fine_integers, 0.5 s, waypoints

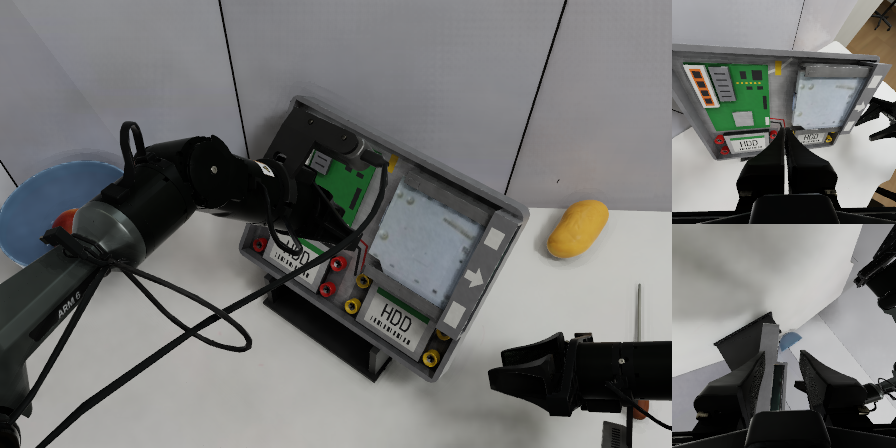R 319 -143 132, 17 86 -48, -71 45 55, 43. L 449 57 240, 43 -49 -76, -64 -76 13, 0. Camera 28 19 774, 61 5 -79, 6 -100 -2
31909,-14347,13189,-7971,21800,11748,4304,44945,5706,23995,25152,-8522,8595,0

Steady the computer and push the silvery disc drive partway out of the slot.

33125,-13257,12567,-7024,22121,12294,4243,44870,5777,23973,25274,-8411,8646,0
